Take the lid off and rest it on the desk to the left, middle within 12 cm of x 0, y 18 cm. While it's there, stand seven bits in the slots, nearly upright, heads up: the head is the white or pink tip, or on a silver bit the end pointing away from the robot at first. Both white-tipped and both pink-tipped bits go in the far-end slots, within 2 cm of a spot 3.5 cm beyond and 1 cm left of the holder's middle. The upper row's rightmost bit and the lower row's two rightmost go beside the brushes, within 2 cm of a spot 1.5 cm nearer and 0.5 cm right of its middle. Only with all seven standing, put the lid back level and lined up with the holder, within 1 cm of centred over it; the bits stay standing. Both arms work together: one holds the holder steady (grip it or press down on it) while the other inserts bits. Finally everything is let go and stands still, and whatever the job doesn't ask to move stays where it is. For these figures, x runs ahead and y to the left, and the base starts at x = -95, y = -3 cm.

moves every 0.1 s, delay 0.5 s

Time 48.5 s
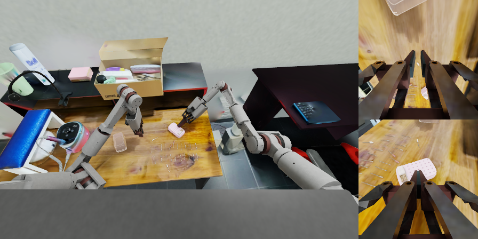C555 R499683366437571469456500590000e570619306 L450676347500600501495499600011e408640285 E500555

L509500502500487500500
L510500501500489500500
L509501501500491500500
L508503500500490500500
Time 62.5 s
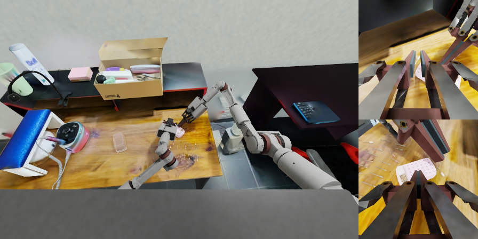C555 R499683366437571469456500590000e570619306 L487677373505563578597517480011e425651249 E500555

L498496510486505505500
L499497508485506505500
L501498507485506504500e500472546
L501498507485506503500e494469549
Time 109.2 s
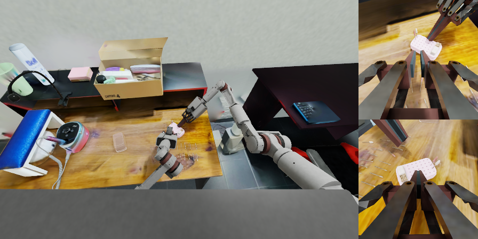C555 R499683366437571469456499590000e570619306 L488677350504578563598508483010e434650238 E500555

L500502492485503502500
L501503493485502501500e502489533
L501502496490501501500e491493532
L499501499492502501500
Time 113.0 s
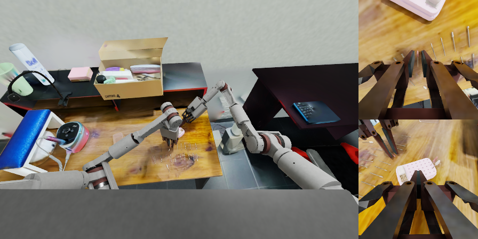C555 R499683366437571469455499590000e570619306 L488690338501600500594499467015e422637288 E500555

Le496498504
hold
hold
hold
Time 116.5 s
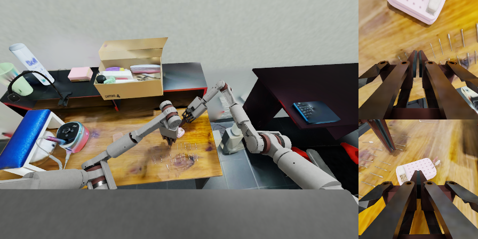C555 R499683366437571469455499590000e570619306 L488684338501600505595501468004e421637289 E500555

L499493502509499499500
L500493504509498499500
L500494504509498499500e501508482
L499494505509499499500e503510477
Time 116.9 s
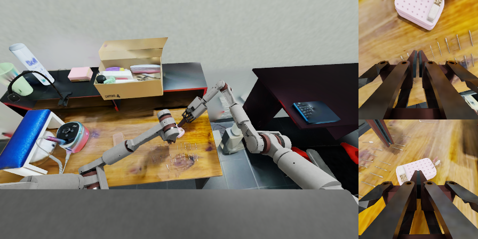C555 R499683366437571469455499590000e570619306 L487681339501598522596505471004e418640284 E500555

L500496504509499498500
L500496505509499498500
L498496506509498499500e501509478
L499496507509498499500e505510472
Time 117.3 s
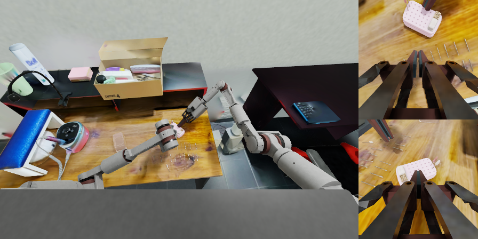C555 R499683366437571469455499590000e570619306 L486677341502593536596508475004e417643278 E500555

L500497505509498498500
L499498505509499498500
L498498507509499499500e501508473
L498497507509499499500e506508466
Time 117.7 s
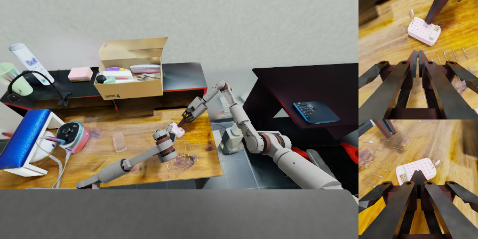C555 R499683366437571469455499590000e570619306 L486675344503587549597509478004e415647271 E500555

L500499505508498498500
L499499505508498498500
L498497507510499498500e499505472
L499498507509499498500e504505466
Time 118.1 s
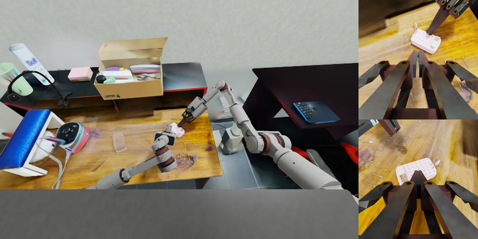C555 R499683366437571469455499590000e570619306 L486673348505578562598509481004e415650263 E500555

L498500505508498498500
L499498507509499498500
L499498507509499499500e500502475
L498497507509499499500e504502470
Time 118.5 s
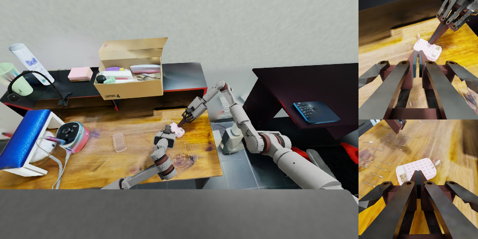C555 R499683366437571469455499590000e570619306 L487671351506568573598508484004e414652253 E500555

L498500505508499498500
L498499507509499498500
L498498507510499498500e499500482
L498497507509499498500e503500478
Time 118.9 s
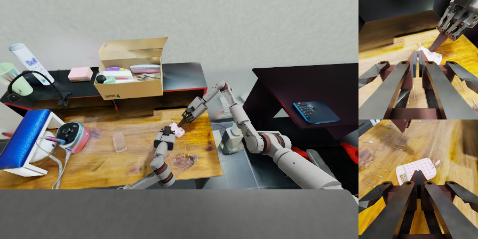C555 R499683366437571469455499590000e570619306 L486669355506557582599507487004e413654244 E500555

L498500506508499498500
L499498508509499498500
L499498507509500498500e497500493
L499498507509500498500e499500491
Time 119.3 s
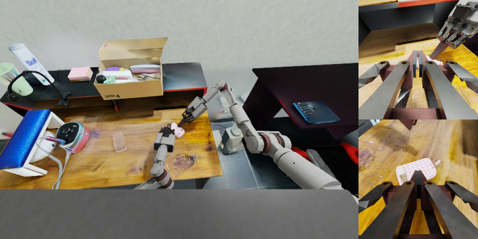C555 R499683366437571469455499590000e570619306 L486667358507544590599506489004e412654237 E500555

L497498507509499498500
L499498508509499498500
L499498509510500498500
L500500509507500499500
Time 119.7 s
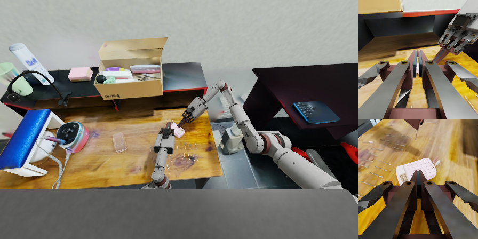C555 R499683366437571469455499590000e570619306 L486666362508531595600503491004e411654233 E500555

L501503509504500500500e506499502
L502502508503500500500e508499500
L501502506502499500500
L502503504
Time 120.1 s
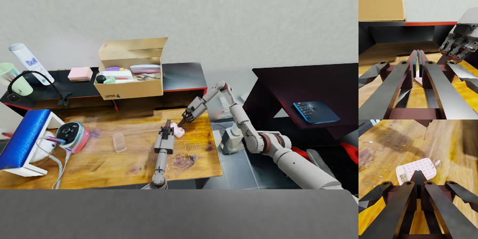C555 R499683366437571469455499590000e570619306 L485666364508517598600499493004e410654233 E500555

L503505501
L503505500
L502504500
L502504500
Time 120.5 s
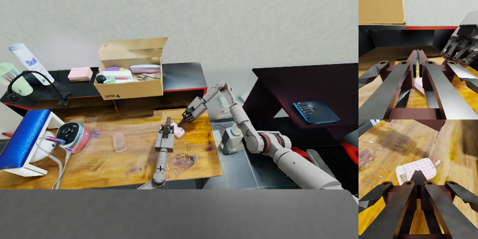C555 R499683366437571469455499590000e570619306 L486667367507513599600500493004e410654235 E500555

L502504501
L502503501
L502503500e504500497
L502503500e504500496
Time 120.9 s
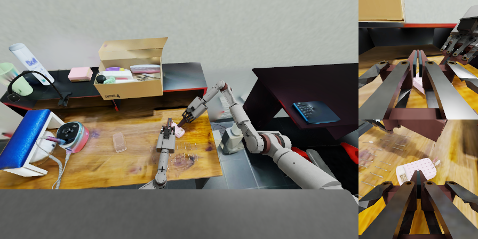C555 R499683366437571469455499590000e570619306 L487669368507513599600500493004e410654236 E500555

L502504500
L502504500
L502504500
L502504500
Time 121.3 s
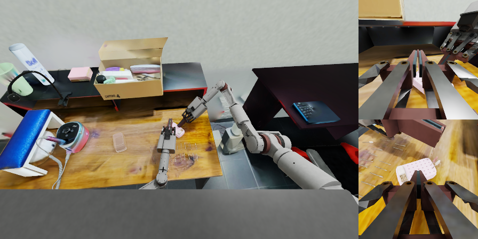C555 R499683366437571469455499590000e570619306 L488670368507512599600500493004e411654237 E500555

L502503500
L502502500
hold
hold
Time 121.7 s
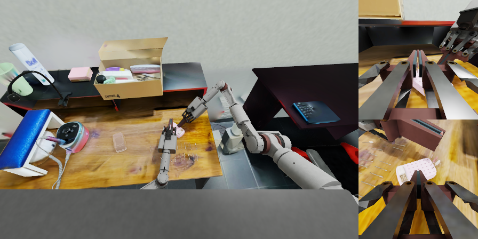C555 R499683366437571469455499590000e570619306 L489672368507512599600500493004e412654237 E500555

hold
hold
L501501500
L502502500
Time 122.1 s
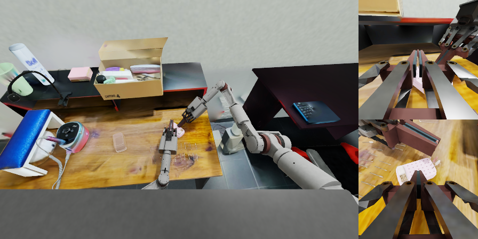C555 R499683366437571469455499590000e570619306 L489674368507513599600500493004e413654237 E500555

L503503499
L503503499
L502503500
L501504500
L500503500
hold
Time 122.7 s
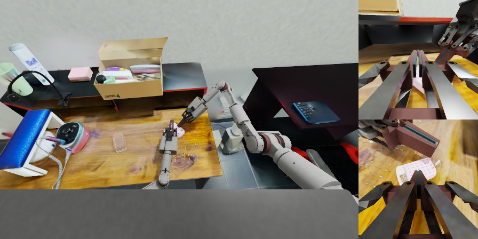C555 R499683366437571469455499590000e570619306 L490674368507513599600500493004e413654237 E500555

hold
hold
hold
L502500501
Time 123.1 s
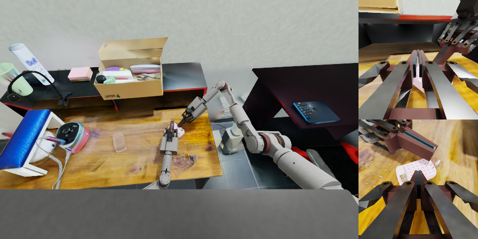C555 R499683366437571469455499590000e570619306 L490676368507513599600500493004e414654238 E500555

L503500502
L503500503
L502500502
L502501502
L502502502
L501501501
hold
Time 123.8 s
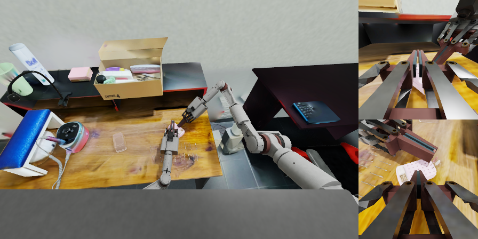C555 R499683366437571469455499590000e570619306 L491676368507513599600500493004e414654238 E500555

hold
hold
L501500501
L500501501
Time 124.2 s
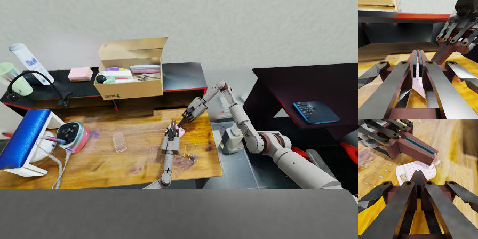C555 R499683366437571469455499590000e570619306 L492677369507513599600500493004e415654239 E500555

hold
L500501500
hold
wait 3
L500500501
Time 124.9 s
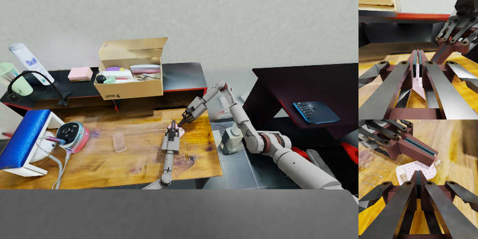C555 R499683366437571469455499590000e570619306 L492677369507513599600500493004e415654240 E500555

L499500501
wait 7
L499500500
hold
hold
hold
hold
hold
hold
L500501500
L500502500
L500502501
L500503500
L500503500
L500504500
L500502500
hold
hold
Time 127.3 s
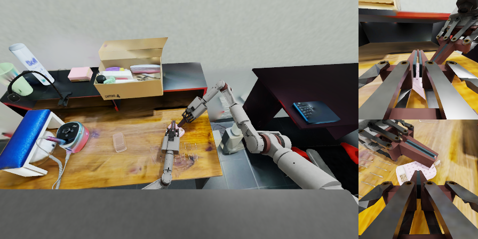C555 R499683366437571469455499590000e570619306 L492678370507512599600500493004e415654240 E500555

hold
L500502500
L500503500
L500503500
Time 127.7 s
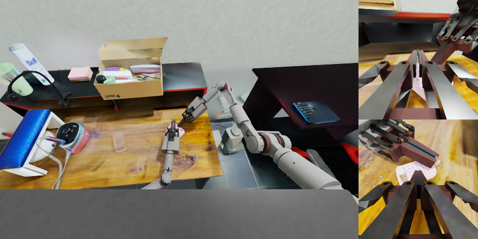C555 R499683366437571469455499590000e570619306 L492678370507512599600500493004e415654241 E500555

hold
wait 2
L500494500
L500488500
L500489499
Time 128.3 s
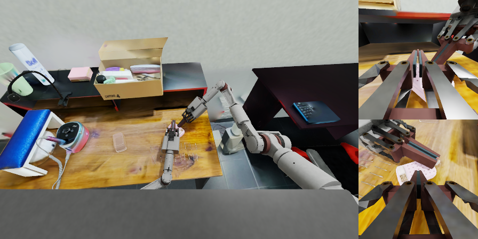C555 R499683366437571469455499590000e570619306 L492678370507511599600500493004e415654241 E500555

L499494498
L497497497
L497498497
L497498497
L497498497
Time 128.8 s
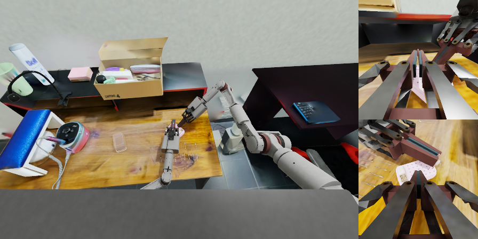C555 R499683366437571469455499590000e570619306 L492675370507512599600500493004e415654240 E500555

L497498497
L497498497
L497498497
L498499497
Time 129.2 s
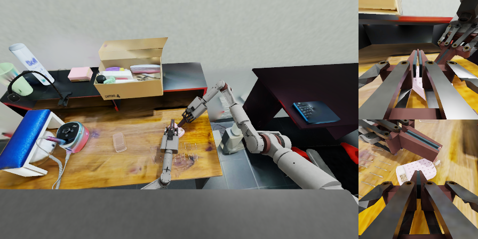C555 R499683366437571469455499590000e570619306 L490674369507512599600500493004e414654239 E500555

L501501499
L502502500
L503502500
L503502499
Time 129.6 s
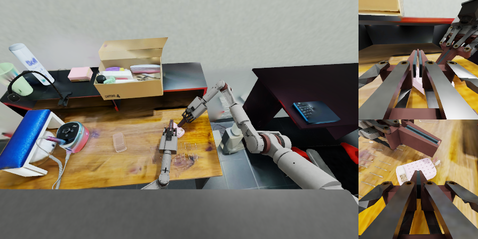C555 R499683366437571469455499590000e570619306 L489674368506512599600500494004e413654238 E500555

hold
hold
hold
hold
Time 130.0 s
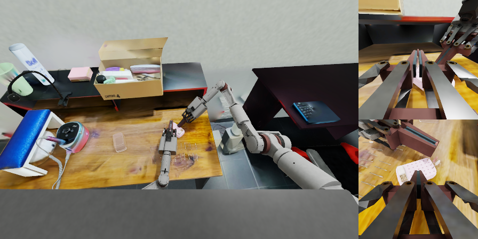C555 R499683366437571469455499590000e570619306 L489675367507512599600500493004e413654237 E500555

L501498502503500499500
L502497504505501499500
L502497505504501500500
L501499504503500500500
L502499504503500500500
L502499502
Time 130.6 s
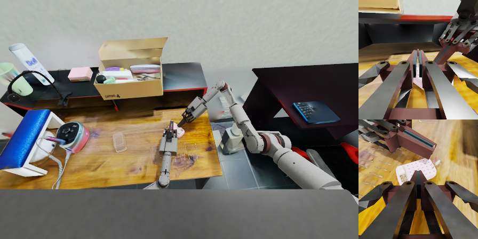C555 R499683366437571469455499590000e570619306 L489676367507511599600499493004e413654238 E500555

L502501501
L502503501
L502503501
L500500500500500500500 B500500500
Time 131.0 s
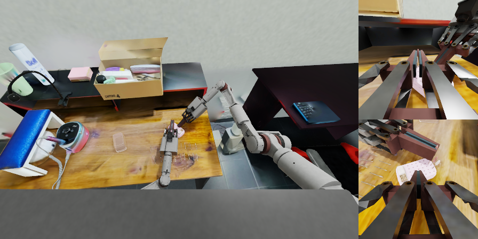C555 R499683366437571469455499590000e570619306 L490675369507505600600499493004e412654241 E500555

L500500500
hold
hold
hold
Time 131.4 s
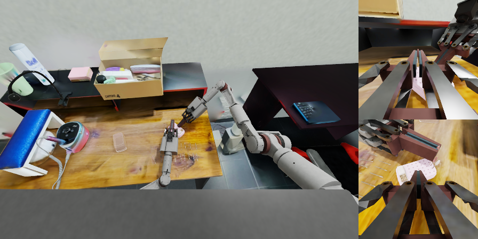C555 R499683366437571469455499590000e570619306 L490675369508505600600498492004e412654242 E500555

hold
L500498501498500500500
L501496503496500501500
L501498503496499501500
L501501502496499501500
L502503501
L502503500
L502502500
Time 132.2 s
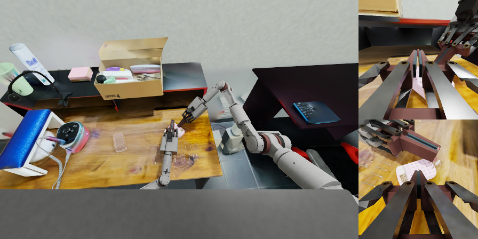C555 R499683366437571469455499590000e570619306 L490675370508508599600500492004e413654241 E500555

hold
hold
hold
hold
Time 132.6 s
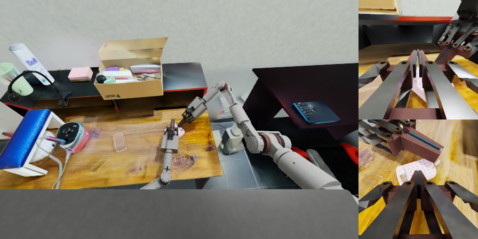C555 R499683366437571469455499590000e570619306 L491676370507512599600500493004e415654240 E500555

L501501501
L501502501
L501502500
L501502500
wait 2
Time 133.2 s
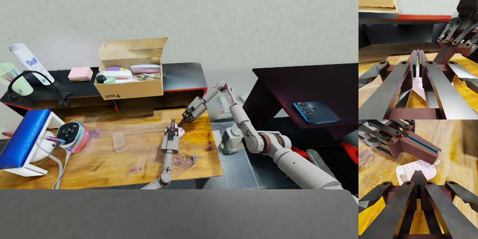C555 R499683366437571469455499590000e570619306 L491676370507512599600500493004e415654240 E500555

hold
hold
L500500501
L499500502
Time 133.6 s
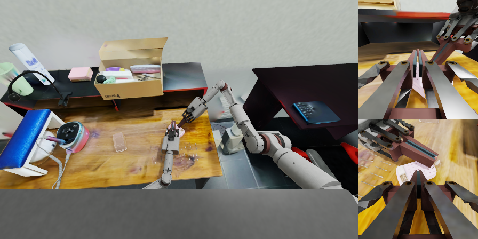C555 R499683366437571469455499590000e570619306 L492678370507513599600500493004e415654240 E500555

hold
hold
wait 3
L500502500
L500503500
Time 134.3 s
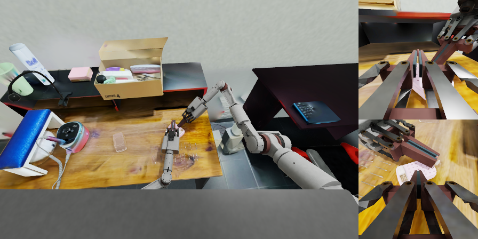C555 R499683366437571469455499590000e570619306 L492678370507512599600500493004e415654240 E500555

L500502500
hold
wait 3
L500501500
L500502500
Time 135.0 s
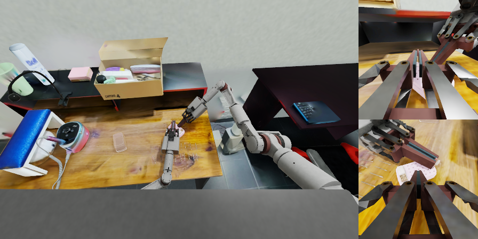C555 R499683366437571469455499590000e570619306 L492679370507512599600500493004e415654241 E500555

L499503499
L499503499
hold
hold
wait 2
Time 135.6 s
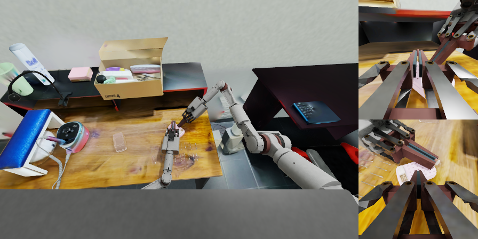C555 R499683366437571469455499590000e570619306 L492679370507512599600500493004e415654241 E500555

L500496496499500499507
L500492492498500499507
L500489491498500499505
L499491489497500499500
L499491489
L499491490498500500500
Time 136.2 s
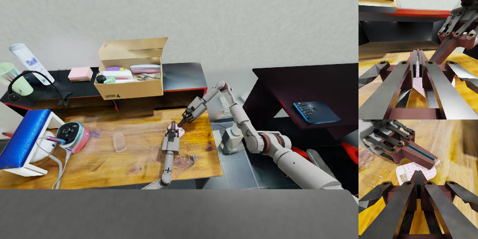C555 R499683366437571469455499590000e570619306 L492679370507513599600499493005e415654240 E500555

L500495494
L500497492495500498500
L499497488491499497500
L498496486489499497500
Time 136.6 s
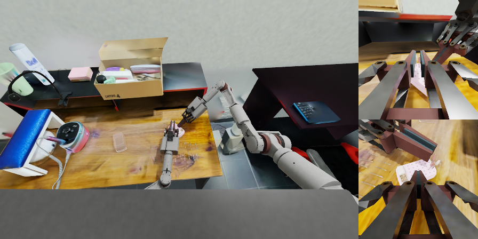C555 R499683366437571469455499590000e570619306 L491674366507515599600498494010e415654235 E500555

L499498490492499498500
L499499490493499498500e503499493
L499501487490499497500e504499493
L499501486490499497500
